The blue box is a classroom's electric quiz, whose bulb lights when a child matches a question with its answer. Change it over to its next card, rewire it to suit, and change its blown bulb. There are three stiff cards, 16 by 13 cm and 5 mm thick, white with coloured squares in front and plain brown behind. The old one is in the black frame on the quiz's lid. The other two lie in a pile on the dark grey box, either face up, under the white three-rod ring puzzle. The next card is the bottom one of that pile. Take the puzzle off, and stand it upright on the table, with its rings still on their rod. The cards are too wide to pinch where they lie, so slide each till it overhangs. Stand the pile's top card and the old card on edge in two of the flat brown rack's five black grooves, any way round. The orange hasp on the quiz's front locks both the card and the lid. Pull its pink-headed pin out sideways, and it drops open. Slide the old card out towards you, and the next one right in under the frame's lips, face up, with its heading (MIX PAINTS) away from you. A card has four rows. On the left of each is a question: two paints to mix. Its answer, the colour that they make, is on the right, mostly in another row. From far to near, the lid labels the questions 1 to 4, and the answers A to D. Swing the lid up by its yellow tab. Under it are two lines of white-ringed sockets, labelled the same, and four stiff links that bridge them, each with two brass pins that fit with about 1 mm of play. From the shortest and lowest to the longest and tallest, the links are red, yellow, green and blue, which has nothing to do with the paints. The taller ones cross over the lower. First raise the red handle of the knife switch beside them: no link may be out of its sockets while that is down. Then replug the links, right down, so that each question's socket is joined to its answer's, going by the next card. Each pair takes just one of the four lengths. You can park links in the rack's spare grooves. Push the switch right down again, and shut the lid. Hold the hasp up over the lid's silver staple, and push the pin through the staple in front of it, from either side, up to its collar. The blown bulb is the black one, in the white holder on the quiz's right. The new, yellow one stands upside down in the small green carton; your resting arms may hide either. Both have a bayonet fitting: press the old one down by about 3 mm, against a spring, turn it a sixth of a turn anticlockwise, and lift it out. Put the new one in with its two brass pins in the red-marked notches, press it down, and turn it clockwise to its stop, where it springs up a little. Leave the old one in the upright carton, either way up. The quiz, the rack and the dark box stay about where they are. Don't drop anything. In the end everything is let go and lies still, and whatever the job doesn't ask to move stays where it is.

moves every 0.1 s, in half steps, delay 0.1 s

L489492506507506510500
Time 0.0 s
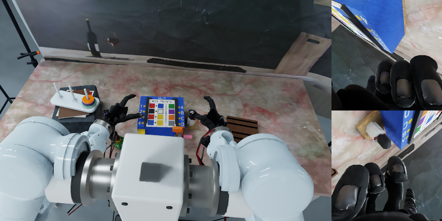C550 R537687402421528554440476424096e576660271 L472695409592527530470499595090e408661290

L481482512514512518500
L454458527531524536485
L434440538542534554485
L414424547547540561482
L409414544545542561489
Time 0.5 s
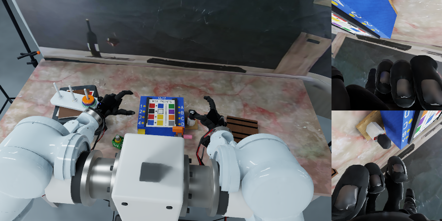C550 R537687402421528554440476424096e576660271 L463687413586548520494471596072e397655297

L401410545545544561483
L398408543543548562489
L392412543542548560483
L390414542544548557488
L391432535544548557489
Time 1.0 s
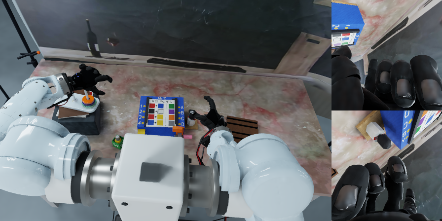C550 R537687402421528554440476424096e576660271 L439667422557581514554451568041e379635314

L393444532545548555500
L396470523546546552500
L399488520548544552500
L409526510550540551500
L418548506553536548500
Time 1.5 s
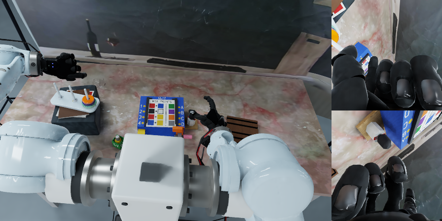C550 R537687402421528554440476424096e576660271 L414660427522591536594471516033e376622326

L442556496537526536500
L462548491524516524500
L484526495512506511500e493486492
L492512496e495486497
hold
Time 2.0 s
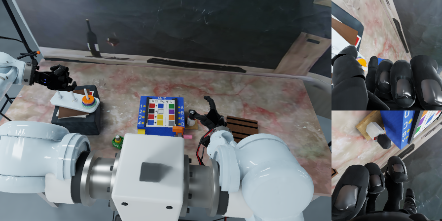C550 R537687402421528554440476424096e576660271 L403669427509583556600493495033e374619324

hold
hold
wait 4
L499516496
L498534492
L497550490
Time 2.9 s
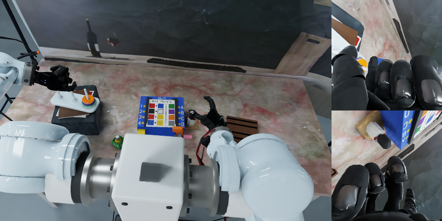C550 R537687402421528554440476424096e576660271 L403671427508582556600493495033e374619324

L500554494
L501544497
L499530498
L499514498
L499508498
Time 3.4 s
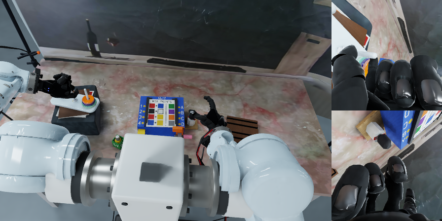C550 R537687402421528554440476424096e576660271 L403679426509582556600493495033e375622325

L499504498
L500504500
L500504500
L499504498498502501469
L499502498500502500469
L500502500500500500494
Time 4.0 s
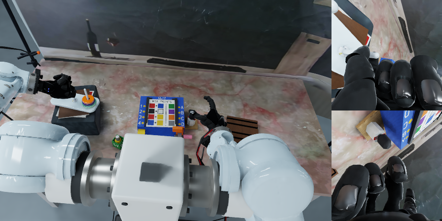C550 R537687402421528554440476424096e576660271 L402680426509583556600493495006e375622325

hold
hold
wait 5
L500492500
L500482500
L500464500e491474497
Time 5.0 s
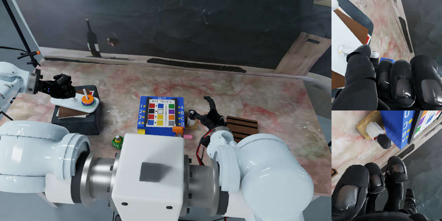C550 R537687402421528554440476424096e576660271 L403680426509583555600493495005e375622325

L501452502e488468495
L497466503
L499486503
L500496500
L500496500
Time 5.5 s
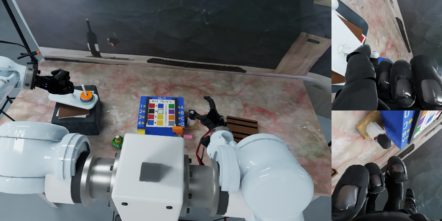C550 R537687402421528554440476424096e576660271 L402674426509583555600493495005e374618324

L500496500
L498496501
L499496503
L499496503
L498496501
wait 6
L487490519499490496499
L474482538499478492499
L453476562502462493499
L437474573503452495499
L425476575509446501499
L422482571513444506499
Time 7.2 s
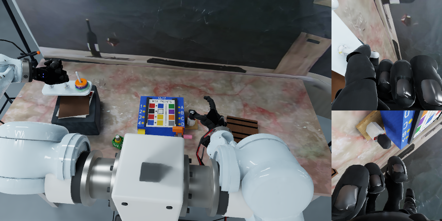C550 R537687402421528554440476424096e576660271 L391669439495582557596489524005e375619325

L417498556514444512499
L415506550518442515499
L412522535518442515499
L414534526519442515499
L418554506515444508499
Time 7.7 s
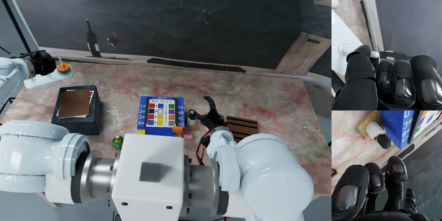C550 R537687402421528554440476424096e576660271 L368669452455570556572491569005e375621324

L424566491511448501499
L431578470499458492499
L444584455493464483499
L455584445484472476499
L466586440478480471499
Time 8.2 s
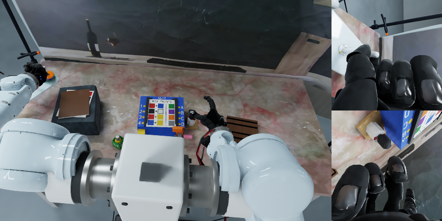C550 R537687402421528554440476424096e576660271 L352684448439570538542487590005e378629323

L476578457483488480499
L486576477491494490499
L498568492
L499558498
L498530501
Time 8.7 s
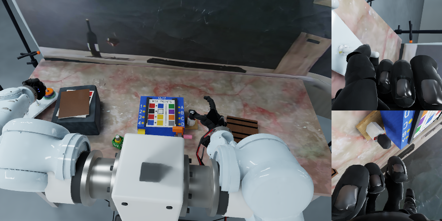C550 R537687402421528554440476424096e576660271 L347703439448582524531492595005e381634324

L500512500
hold
hold
hold
hold
L500508500
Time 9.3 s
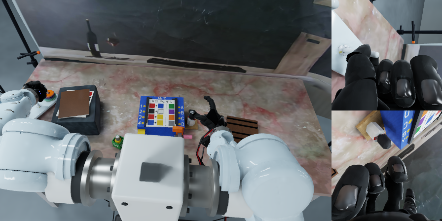C550 R537687402421528554440476424096e576660271 L347707439448582524531492595005e382636325

L499518498502500499499
L501520497
L501516497
L500508500
L499506498
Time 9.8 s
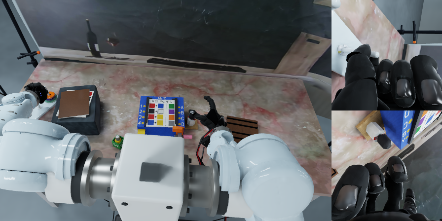C550 R537687402421528554440476424096e576660271 L347710439448582525531491595005e384637326

L501504497
L501504497
L501504497
L501504497
L501504497
L501504497
L501504497
L501504497
L501504497
L501504497
L501504497
R495496504496494514490 L501504497500500500531
R488492508493488525490 L500502500500500500531
R481486521488478542489 L500500500500500500520
R471480528482470554494 L497494503
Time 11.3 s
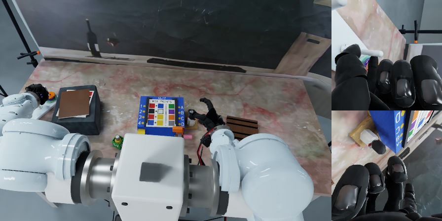C550 R534686402413518547450465421084e576661273 L347711439448582524531492595028e384637326

R459474534476470556487 L497468503
R443470537471470553490 L497444503
R419468541464470545485 L515422495500492487500
R404468541461472536490 L538420481497484472500
R392468537461478523487 L576436463495472447500
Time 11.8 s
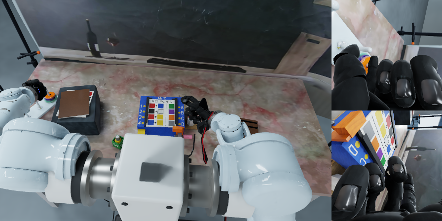C550 R519680410404484522496430429060e575665291 L350703437454586520526491596030e380633321

R388472532461482515492 L602454446492460431500
R385474527461484510487 L615466440491458425505
R384478525464488505491 L613466440491460425505
R383484521464492499488 L581472457493470446500
R382490517463494495493 L553478470497478463500
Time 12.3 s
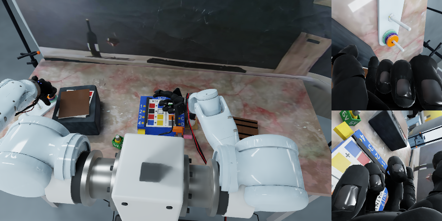C550 R491675417403480517511409459036e565666315 L376694423509600504486497599033e375629309

R383498515464498493494 L524486488500488481500
R384512510466500486500 L504490499501496496500
R380538505462504479500e508420628 L497492505
R365558499456506474500e455428615 L497492505
R365578493460510475500e418448583 L498492507
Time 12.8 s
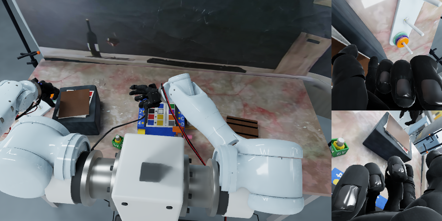C550 R466673420403485521511402483027e561658334 L381693419520598503479501598033e376630305

R369584485467510477500e395468551 L497492505
R402588475485506486500 L497492505
R432590478494508496500 L497492505
R453584473497506499500 L497492505
R468568472500502500500 L497492505
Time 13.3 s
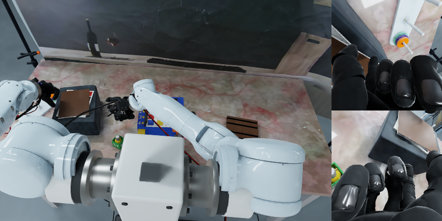C550 R440692416405500530500400500027e544652343 L381693419520598503479501598033e376630305

R487538485e499498503 L497492505
R495516491e504496505 L497494505
L499496503
R504502505
R503502503
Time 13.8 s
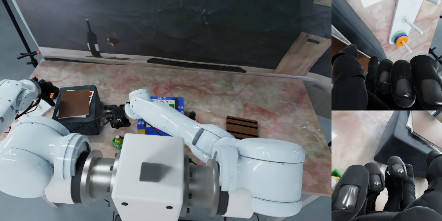C550 R437699413405500530500400500027e542653343 L380692420520598504479500598033e376630306

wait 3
L499516504502504499500
L498532507501506497500
L499536503
L499526503
L501512502
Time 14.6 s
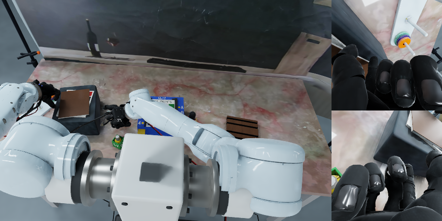C550 R437699413405500530500400500027e542653343 L380697421521598504481500598033e376632307

L500504500
L509500501
L516500503
L523502505
L527502506
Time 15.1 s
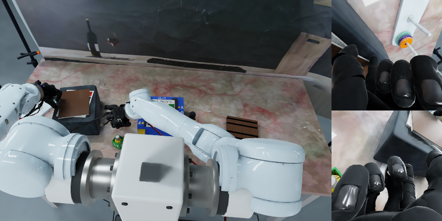C550 R438699413405500530500400500027e542653343 L382698421521598504481500598033e377633307

L538500507
L549500507
L554502510
L554502510
L542504507
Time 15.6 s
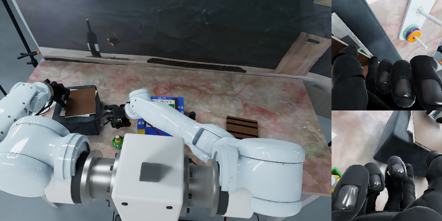C550 R438699413405500530500400500027e542653343 L390697423521598505481500598033e379635309

L533504504
L517504501
L508504499
L501504497
L501504497
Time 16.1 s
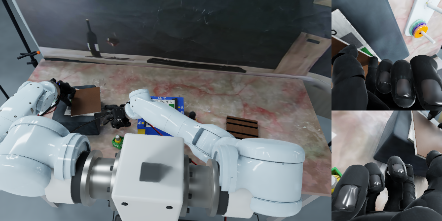C550 R438699413405500530500400500027e541652343 L396697424521598505481499598033e380637310

L501504497
L501504497
L501504497
L501504497
L501504497
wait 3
R489502512 L497488497
R480502521503498501500 L490472495
R465498522 L489454497
R461500517 L489440506
R469500508 L496458508
R480500504 L496480508
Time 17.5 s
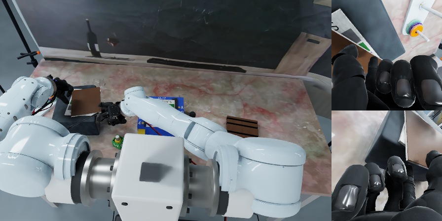C550 R431699417404499529501400499027e535648346 L395691423522598503481501598033e378634309

R490502503 L497492505
R492498501 L497492505
R496498499 L497492505
R495498497 L497492505
R495498497 L497492505
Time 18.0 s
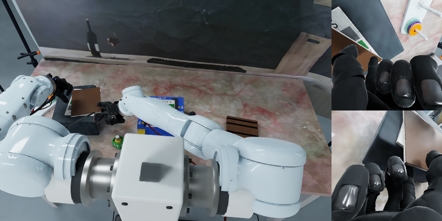C550 R430700418405499530500400499027e532646347 L395690423521598504481500598033e377634309

R495498497500500500474 L499494503
R495496497500500500474
R495498497
R496498495
R496498495
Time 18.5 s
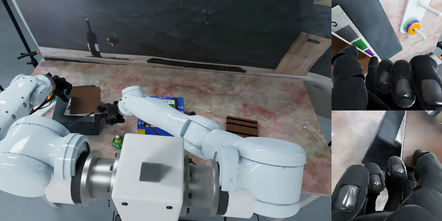C550 R430700418405500530500400498002e532646347 L395689424521598504481500598033e377633309

R496498495
R497500497
R497500497
R497500497
R501488497
R504476499
R511462501e529496512
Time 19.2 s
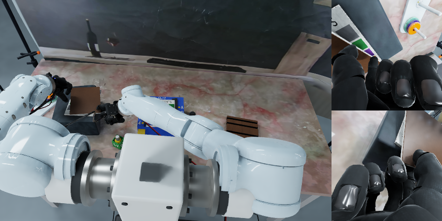C550 R430698418405500530500400499002e533646347 L395689424521598504481500598033e377633309

R515456501e536496514
R512470505
R500484500
R498496501
hold
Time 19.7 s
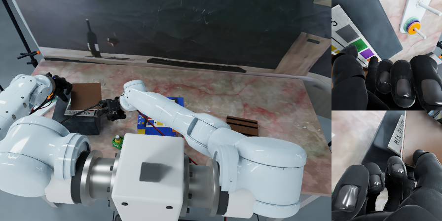C550 R432692418405500530500400499002e538647348 L395689424521598504481500598033e377633309

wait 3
R518486498496506501500
R537474498492514502500
R577454496487526506500
R602438490484534509500
R618432489490532507500e585542452
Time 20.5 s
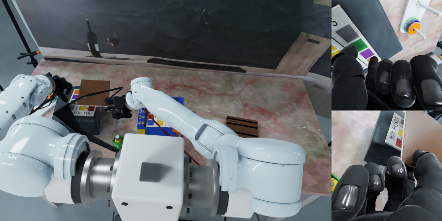C550 R444686419409501543501400506002e546651344 L395689424521598504481500598033e377633309

R619432485496526506500e590526460
R625440485503520501500
R625446478506518500500
R629454477513514496500
R629458475517508493500e616480456
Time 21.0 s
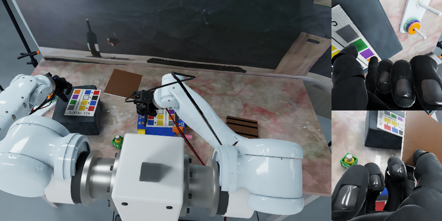C550 R476672415420500560504400506002e568657332 L395689424521598504481500598033e377633309

R633466476519504488500e624464456
R633468476522502484500
R631474475525498481500
R632480474529496478500
R635488475529494474500
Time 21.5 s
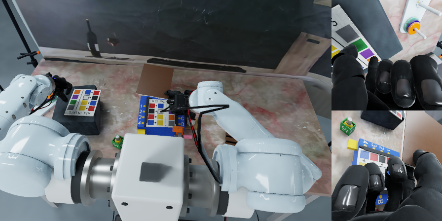C550 R510665410421498562491401486002e596647318 L395689424521598504481500598033e377633309

R635492475528492470500e601392421
R636498479529490465500e587374426
R637504483532488462500
R636514486531484459500
R637520489529482453500
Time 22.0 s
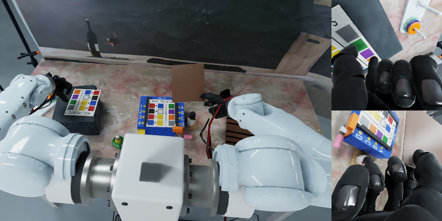C550 R544662407416505554467417456002e618620300 L395689424521598504481500598033e377633309

R640528497528480449500
R639534499527478447500
R641542507526476443500
R642548515525474440500
R637552527521470434500
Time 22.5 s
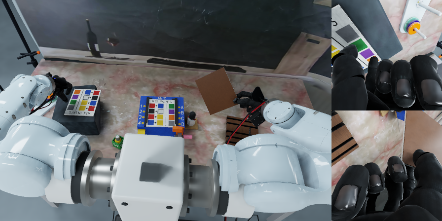C550 R578668408414533540449455427002e621601295 L395689424521598504481500598034e377633309

R631554535520466433500
R623552551518462431500
R622554559513460431500
R601548560508466439500
R583542555506470448500
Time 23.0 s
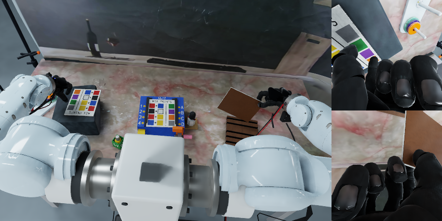C550 R608683417439577519466497406002e619617300 L395689424521598504481500598034e377633309

R545540534503482472500
R519540515501496491500
R504528501
R497510499e494514500
Re495510497
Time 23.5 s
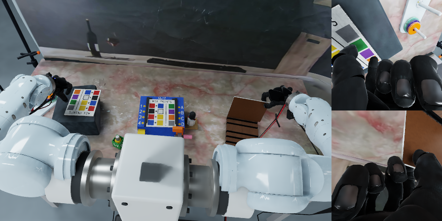C550 R616692423453587515476504403002e615626308 L395689424521598504481500598034e377633309

R496502499
R495504497
R495504497
R496502499
R496502499
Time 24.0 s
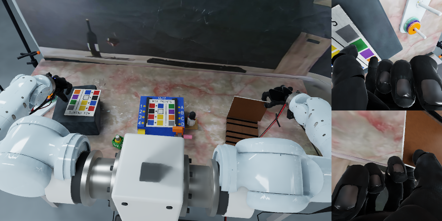C550 R616691423453587515476504403002e615627308 L395689424521598504481500598034e377633309

R496502499
R496502499
R496502499
R496502499
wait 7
R501500497498500501500
R503500495494498502500
R503498497
R505496503
R503506501
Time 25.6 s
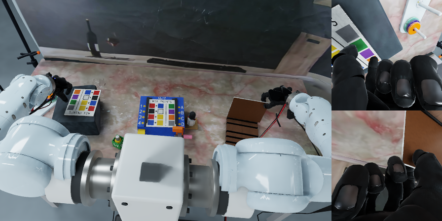C550 R616692422452587512478501403001e614627308 L395689424521598504481500598034e377633309

R502512499
R502518499
R502520499
R503522497
R503520497
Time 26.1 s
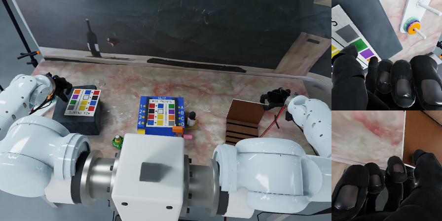C550 R616695422452587512478501403001e614629309 L395689424521598504481500598034e377633309

R504514499
R502506499
hold
hold
hold
R502500499500502500522
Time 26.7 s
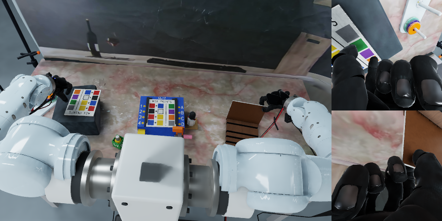C550 R616697422452587512477501403001e613630309 L395689424521598504481500598034e377633309

R502500499500502500522
R502500499500500500514
R504502499
R513484496
R521464493
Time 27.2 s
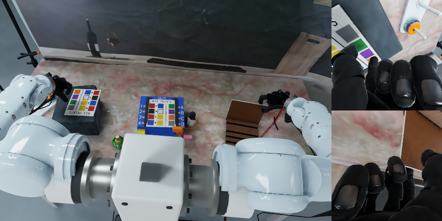C550 R616697422452587512477501403019e613629309 L395689424521598504481500598034e377633309

R505450488501494504500
R480450483503488510500
R432470471502482518505
R398488464503478522505
R376512460502478518505
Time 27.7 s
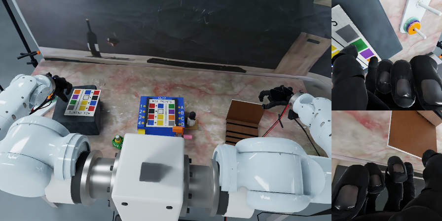C550 R612687419445583511483502401020e616625306 L395689424521598504481500598034e377633309

R376526460500482513500
R374540461499486509505
R376548460498490507500
R376554460497494505500
R376556460497494503500
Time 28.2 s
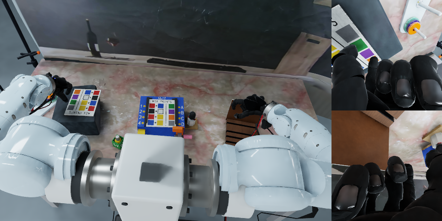C550 R579695409435576503497502400027e615627301 L395689424521598504481500598034e377633309

R376554456
R376552456
R378546449e475546481
R380540446497500505500e472546479
R412524455
